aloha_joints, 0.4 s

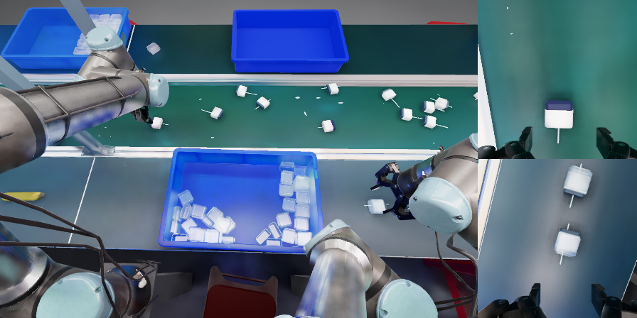R joints 41 -124 144 -107 -87 -156, 252 -384 117, -1 9 -100, -96 -28 -2, 63. L joints 79 -66 106 -130 -95 87, 582 325 42, -1 -8 -100, 99 -13 0, 76. Camera 74 -7 765, 41 2 -91, 2 -100 -1
[1.381, -1.146, 1.854, -2.275, -1.651, 1.513, 0.86, 0.712, -2.160, 2.518, -1.859, -1.513, -2.716, 0.71]

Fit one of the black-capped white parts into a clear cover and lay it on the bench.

[1.404, -1.144, 1.875, -2.301, -1.661, 1.549, 0.87, 0.712, -2.160, 2.518, -1.859, -1.513, -2.716, 0.71]
